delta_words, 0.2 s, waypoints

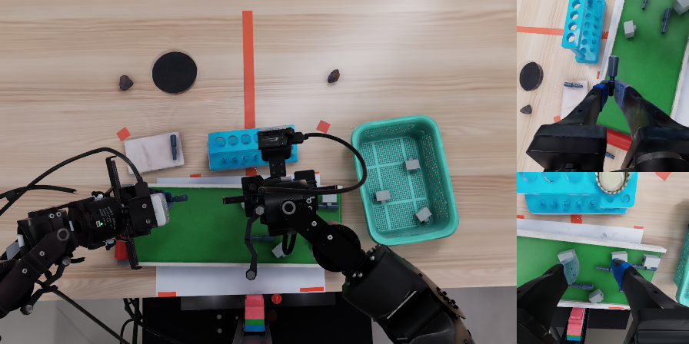R 40 761 100, 0 97 24, 99 -2 11, 40. L -136 736 77, 63 71 30, 21 22 -95, 7. Camera 856, 1 99 17, 100 -1 0

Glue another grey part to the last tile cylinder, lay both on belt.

R right 5 up 1 near 1 tipaway 1 cw 2 tipleft 1 open 1 L right 9 down 1 near 2 tipnear 1 cw 1 tipleft 1 close 7
